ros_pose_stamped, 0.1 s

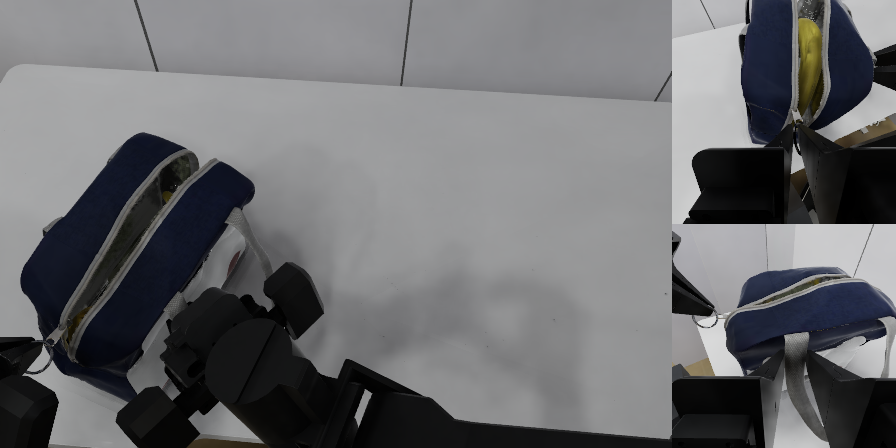R 201 101 175, 61 72 -34, 77 -64 3, 16. L 163 231 184, 66 -30 -69, -41 -91 0, 3. Camera -32 -49 673, 57 3 -82, 6 -100 0
right_pose: {position: {x: 0.2011, y: 0.1007, z: 0.1751}, orientation: {x: -0.737, y: -0.355, z: -0.527, w: 0.232}}
right_gripper: {position: 0.0158}
left_pose: {position: {x: 0.1630, y: 0.2310, z: 0.1841}, orientation: {x: 0.899, y: -0.195, z: 0.383, w: 0.084}}
left_gripper: {position: 0.0031}

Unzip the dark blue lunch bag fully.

right_pose: {position: {x: 0.1965, y: 0.0932, z: 0.1713}, orientation: {x: -0.740, y: -0.352, z: -0.524, w: 0.232}}
right_gripper: {position: 0.0000}
left_pose: {position: {x: 0.1578, y: 0.2360, z: 0.1470}, orientation: {x: 0.892, y: -0.188, z: 0.403, w: 0.084}}
left_gripper: {position: 0.0000}
